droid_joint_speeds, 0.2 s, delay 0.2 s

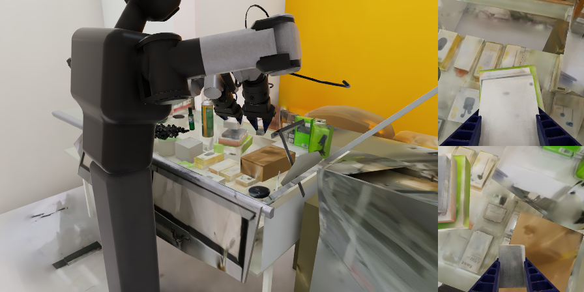R joints -96 -65 87 -110 -74 54 -40, 467 -120 147, 45 21 -87, 43 -90 1, 28. L joints -56 15 -38 -94 0 104 20, 514 81 123, 66 25 -71, 35 -94 0, 57. Camera -399 -875 523, 61 71 -36, 76 -65 0

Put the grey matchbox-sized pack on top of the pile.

[0.00, 0.00, 0.00, 0.00, 0.00, 0.00, 0.00, 1.00, -0.14, 0.08, -0.25, 0.20, 0.21, -0.10, -0.32, 0.85]
